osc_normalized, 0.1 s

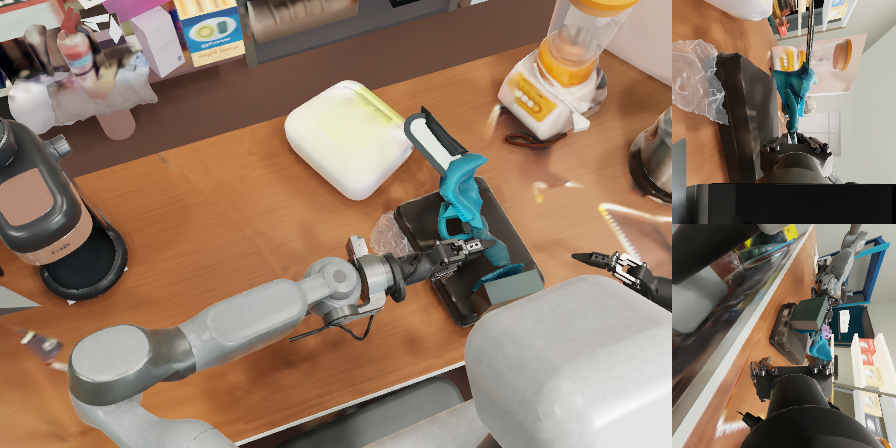R 233 -362 90, 71 54 -45, 36 27 89, 89. L 326 -231 116, -4 -99 -17, -3 -16 99, 21. Camera 14 179 1172, 39 -16 -91, -39 -92 0

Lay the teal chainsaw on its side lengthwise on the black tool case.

[0.000, 0.000, 0.000, 0.000, 0.000, 0.000, -0.99, 0.002, -0.001, -0.011, 0.000, 0.000, 0.000, 1.00]
